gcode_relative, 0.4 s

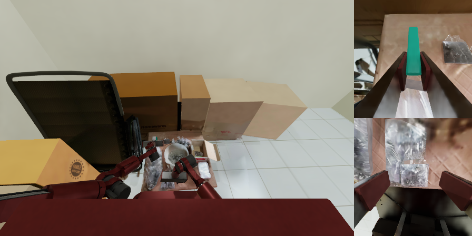R 374 36 48, 7 17 -98, 2 -99 -17, 78. L 698 186 44, 62 3 -78, 5 -100 0, 17. Base. Camera 93 0 949, 71 0 -70, 0 -100 0

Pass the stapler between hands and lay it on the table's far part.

T1 G91 G1 X-0.4 Y0.1 Z-3.9 A0.0 B0.0 C-0.1 S77.9
T2 G91 G1 X1.6 Y0.0 Z-4.1 A0.0 B0.0 C0.0 S0.2
